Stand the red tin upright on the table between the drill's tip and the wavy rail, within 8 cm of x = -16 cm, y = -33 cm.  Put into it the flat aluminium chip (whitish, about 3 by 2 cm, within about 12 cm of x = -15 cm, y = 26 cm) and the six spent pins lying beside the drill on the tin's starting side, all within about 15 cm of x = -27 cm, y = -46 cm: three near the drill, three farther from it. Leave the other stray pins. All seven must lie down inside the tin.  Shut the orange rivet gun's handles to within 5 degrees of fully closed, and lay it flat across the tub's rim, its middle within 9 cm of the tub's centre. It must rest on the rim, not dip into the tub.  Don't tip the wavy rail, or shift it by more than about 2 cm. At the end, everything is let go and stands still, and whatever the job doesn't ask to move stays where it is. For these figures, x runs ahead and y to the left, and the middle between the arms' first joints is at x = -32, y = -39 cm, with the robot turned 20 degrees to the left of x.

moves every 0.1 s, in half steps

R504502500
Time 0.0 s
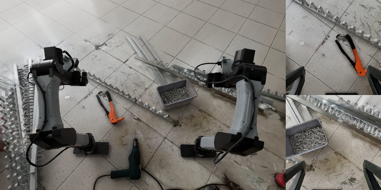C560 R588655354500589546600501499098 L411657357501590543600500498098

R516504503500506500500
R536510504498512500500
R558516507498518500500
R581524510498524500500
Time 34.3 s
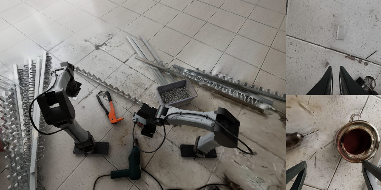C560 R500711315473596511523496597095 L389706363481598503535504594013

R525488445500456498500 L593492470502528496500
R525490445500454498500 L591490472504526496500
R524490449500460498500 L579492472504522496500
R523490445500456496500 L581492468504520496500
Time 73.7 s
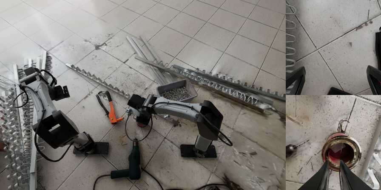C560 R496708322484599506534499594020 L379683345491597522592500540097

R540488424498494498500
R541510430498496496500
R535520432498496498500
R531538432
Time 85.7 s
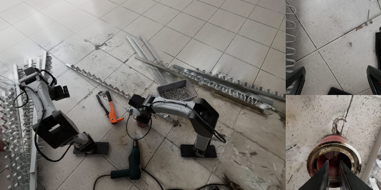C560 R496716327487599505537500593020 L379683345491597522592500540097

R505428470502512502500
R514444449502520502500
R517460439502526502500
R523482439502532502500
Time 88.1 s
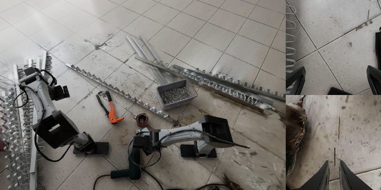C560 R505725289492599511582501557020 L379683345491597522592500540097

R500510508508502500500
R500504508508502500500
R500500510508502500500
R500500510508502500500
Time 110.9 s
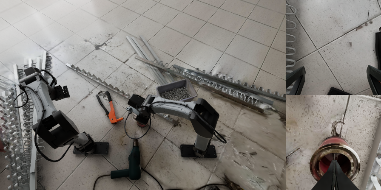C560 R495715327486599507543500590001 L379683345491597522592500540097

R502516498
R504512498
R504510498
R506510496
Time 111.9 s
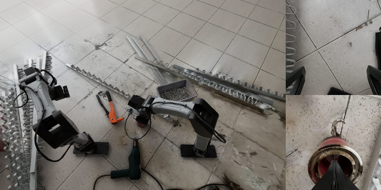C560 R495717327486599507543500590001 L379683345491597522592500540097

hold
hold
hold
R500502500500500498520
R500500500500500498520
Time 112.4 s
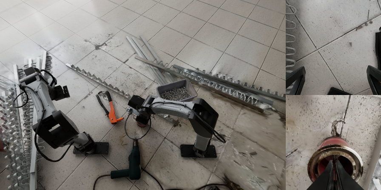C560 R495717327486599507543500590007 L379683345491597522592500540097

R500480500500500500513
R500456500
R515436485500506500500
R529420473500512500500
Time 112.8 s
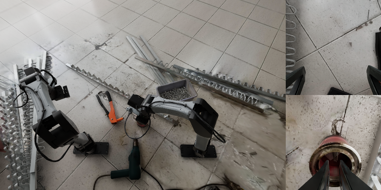C560 R496715327488599506544500590020 L379683345491597522592500540097

R548436454500518500500
R559454445500522500500
R569482435498526496500
R573498436498530494500
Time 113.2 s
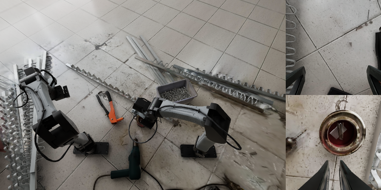C560 R504710318489599505551502586020 L379683345491597522592500540097

R571500439500532494500
R569496443502532496500
R548490462504526498500
R550492464504528498500
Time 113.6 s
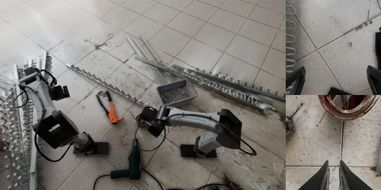C560 R513711308492600504560502580020 L379683345491597522592500540097

R556496459504530498500
R552498461502526498500
R554496459502526498500
R556498457504530498500
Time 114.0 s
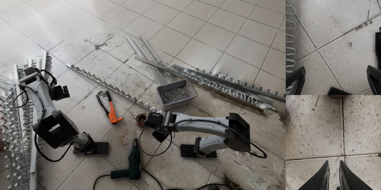C560 R520712302493600504567502574020 L379683345491597522592500540097

R549498468504524496500
R550500468504526498500
R552504467504528496500
R560520459504530496500
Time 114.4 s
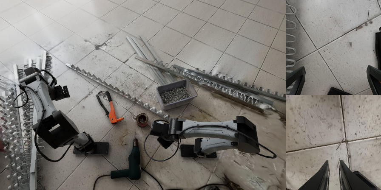C560 R527714294495600503574502567020 L379683345491597522592500540097

R554528463504530496500
R541522480504528498500
R527524489504526498500
R518522493506522502500
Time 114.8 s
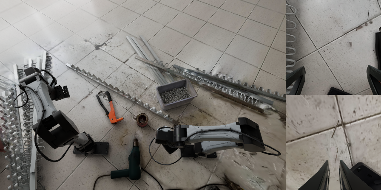C560 R535719288499600502581499558020 L379683345491597522592500540097

R516524493506518502500
R512520495506516504500
R504512502506514504500
R500510504506512506500
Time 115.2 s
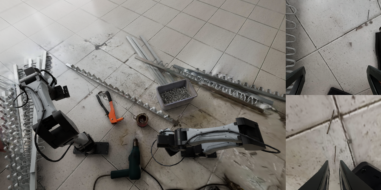C560 R537724286501600502585499553020 L379683345491597522592500540097

R498510506506508504500
R502512506506506504500
R500514506506504502500
R502514506506504502500
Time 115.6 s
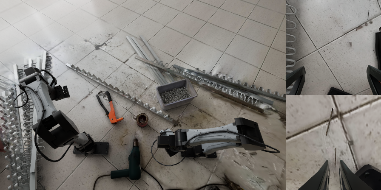C560 R537726286500600502586499552020 L379683345491597522592500540097

R500510506506502502500
R500504506506502502500
R500500506506502502500
R502498506506502500500
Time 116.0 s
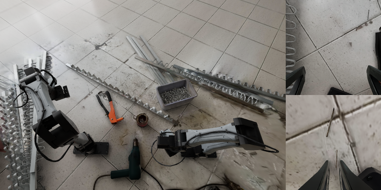C560 R537727286499600502586500551020 L379683345491597522592500540097

R504498506506502500500
R504498508506502500500
R504498508506502500500
R504498508506502500500
R504498508506502500500
R506498508506502500500
R506498508506502500500
R504498508506502500500
R502496508
R502496508
R502496506
R502496506
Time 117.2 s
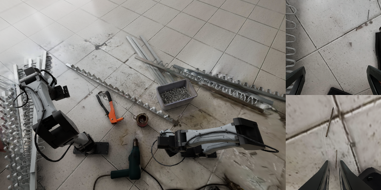C560 R537727286499600502586500551020 L379683345491597522592500540097

R502496506
R502496508
R502496508
R502496506
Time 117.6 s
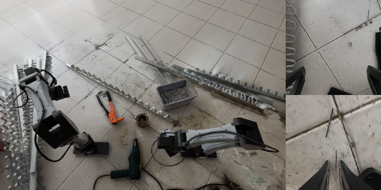C560 R537727286499600503586500551020 L379683345491597522592500540097

R500496506
R500498506
R500498506
R500498506
R502496506
R502496506
R502502508504500500495
R502506510504500500495
R502508510504500500494
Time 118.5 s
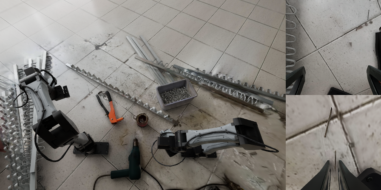C560 R538728286499600503586499551015 L379683345491597522592500540097

R502510508504500500494
R500508508504500500495
R502510508504500500495
R504510508504500498495
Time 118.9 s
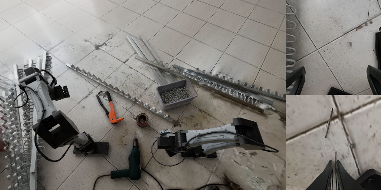C560 R537728286498600503586500551007 L379683345491597522592500540097

R504510508504500498495
R504510508502500498495
R506510508
R506510508
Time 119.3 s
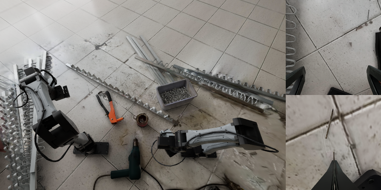C560 R537728286498600503586500551001 L379683345491597522592500540097

R506510506
R506484508504496498500
R506456508504492498507
R501428512504486498500
R491406514504482500500
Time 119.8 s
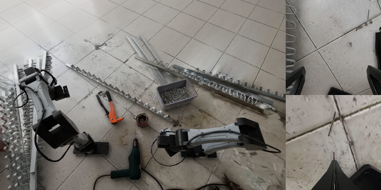C560 R537724286498600503585500553001 L379683345491597522592500540097

R487410525504478498500
R489420531504474494500
R482436543504472492500
R472448549502470492500
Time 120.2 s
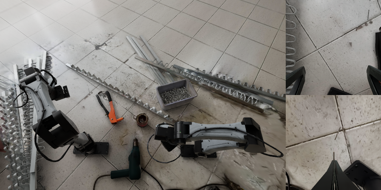C560 R530710292495600504580501560001 L379683345491597522592500540097

R459466556502468494500
R449476559502468496500
R462486540500472498500
R456490542500474500500
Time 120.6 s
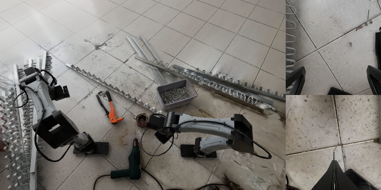C560 R524708300499600503573499568001 L379683345491597522592500540097

R448492549500474502500
R452490540500480502500
R446494545500480504500
R442492547500478506500
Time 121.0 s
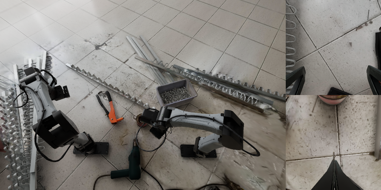C560 R517708307500600503567498574001 L379683345491597522592500540097

R452492540500482504500
R446494545498482504500
R442494549498480504500
R452494540498484504500
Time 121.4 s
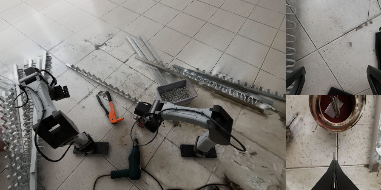C560 R509708314499600503562498578001 L379683345491597522592500540097

R452496540498482504500
R454494538498482504500
R458494536498484504500
R463496532498486502500
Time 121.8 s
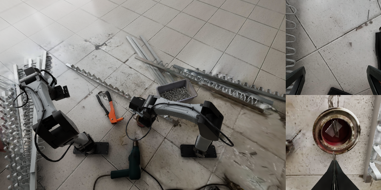C560 R503709321498600504557498582001 L379683345491597522592500540097

R469496526498486502500
R467494526498488502500
R473496523496490502500
R481496515496492500500
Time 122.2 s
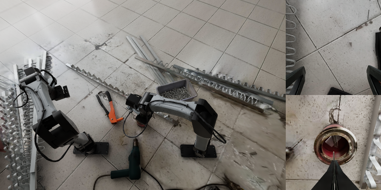C560 R498709325497600504553498585001 L379683345491597522592500540097

R484496511496492500500
R486496509496492500500
R486496511496492500500
R485496513496494500500
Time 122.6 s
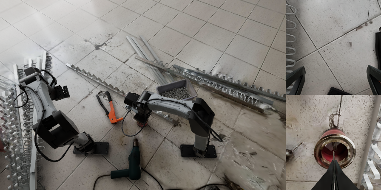C560 R496709326497600504551498586001 L379683345491597522592500540097

R485496515496494500500
R488496509496496500500
R494496504
R498496500
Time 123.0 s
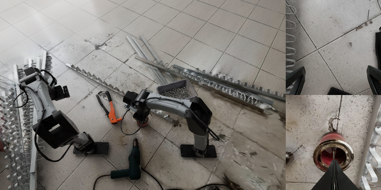C560 R495709328498600504550498586001 L379683345491597522592500540097

R498496500
R496496500
R496496500
R496498502
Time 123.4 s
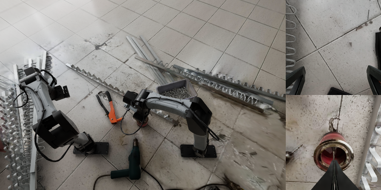C560 R495709328497600504550498587001 L379683345491597522592500540097

hold
hold
hold
R496498500
hold
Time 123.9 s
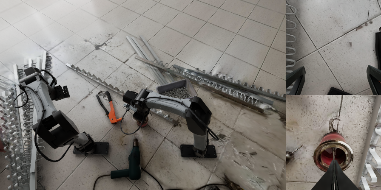C560 R494709328497600503550499587001 L379683345491597522592500540097

R504504498
R510508496
R510520496
R510528496
R504526496
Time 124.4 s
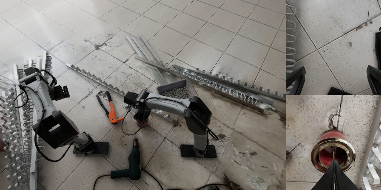C560 R496711327499600502549499587001 L379683345491597522592500540097

R500520500
R498520500
R498520500
R500522500
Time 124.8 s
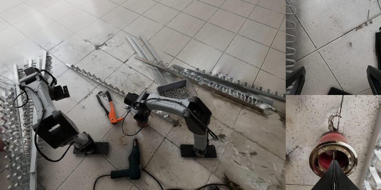C560 R496713327498600502549499587001 L379683345491597522592500540097

R502526498
R502524498
R500518498
R500514500
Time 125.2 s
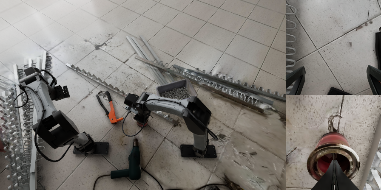C560 R496716327498600502549499587001 L379683345491597522592500540097

R502512498
R502510498
R504512496
R504510498
R504510496
R504510496
R504510496
R504510496
R504510496
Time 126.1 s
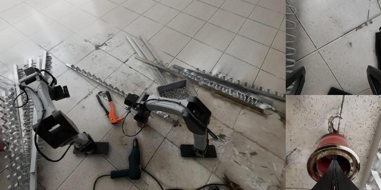C560 R496716327498600502549499587001 L379683345491597522592500540097

R504510498
R502506498
hold
hold
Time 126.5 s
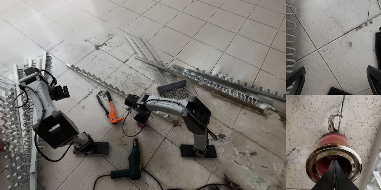C560 R496717327498600502549499587001 L379683345491597522592500540097

hold
R500502500500500500520
R500500500500500500520
R500478500500500500513
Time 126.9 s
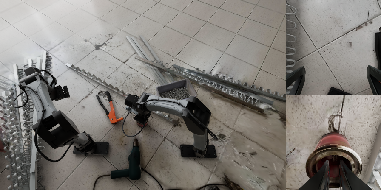C560 R496717327498600502549499587020 L379683345491597522592500540097

R502456500
R512438489502506502500
R523428479504514504500
R538442466504524504500
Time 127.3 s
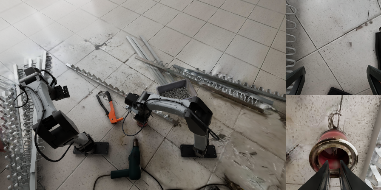C560 R497713327498600502551499586020 L379683345491597522592500540097

R546458460506530506500
R550480454506534504500
R548492456506536504500
R544494460508538506500
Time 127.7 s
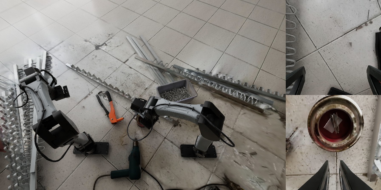C560 R506711318499600501561500579020 L379683345491597522592500540097

R540492466512540509500
R540492464515542511500
R540494464515544511500
R540494466515546511500
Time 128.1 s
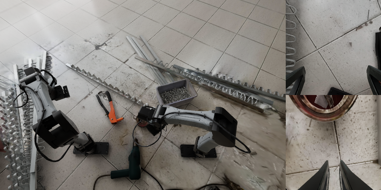C560 R515713309499600504575498566020 L379683345491597522592500540097

R541496468514546509500
R539502470514546509500
R537508472514546509500
R535518476514546509500
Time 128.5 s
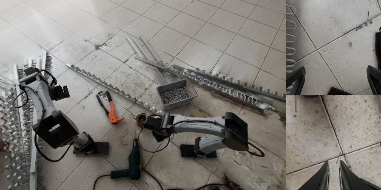C560 R522715303499600507585497553020 L379683345491597522592500540097

R529524483514546509500
R516514495512536509500
R508512502512534509500
R502512504513530511500
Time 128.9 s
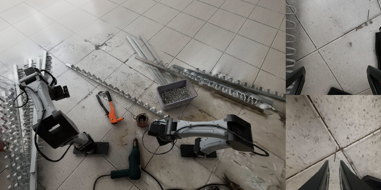C560 R527720299500600510592496538020 L379683345491597522592500540097

R504516500512526509500
R504512502512522509500
R498508506512518509500
R494506510512514509500
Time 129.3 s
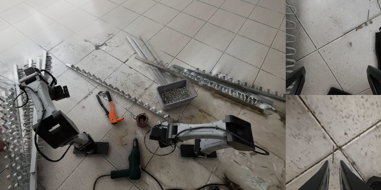C560 R529725297500599512596497529020 L379683345491597522592500540097

R492504510510510508500
R494506510510508506500
R496508510510506506500
R498508510510504504500
